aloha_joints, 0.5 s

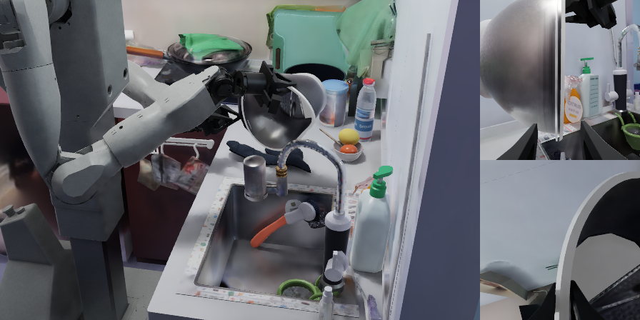R joints -11 -13 29 113 -118 11 -35, 609 48 552, 83 52 -19, -28 10 -95, 11. L joints -22 32 -23 -107 12 -35 -6, 435 133 395, 84 -43 32, -43 -90 -8, 36. Torso joints -192. Base. Camera 743 -1433 1187, -16 85 -51, 98 18 0
[-0.388, 0.559, -0.397, -1.869, 0.209, -0.605, -0.103, 0.40, -0.196, -0.222, 0.507, 1.975, -2.058, 0.192, -0.615, 0.12, -0.192, 0.000, 0.000, 0.000]

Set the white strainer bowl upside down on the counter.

[-0.324, 0.537, -0.407, -1.862, 0.211, -0.569, -0.081, 0.00, -0.192, -0.216, 0.498, 1.975, -2.046, 0.186, -0.615, 0.00, -0.192, 0.000, 0.000, -0.001]
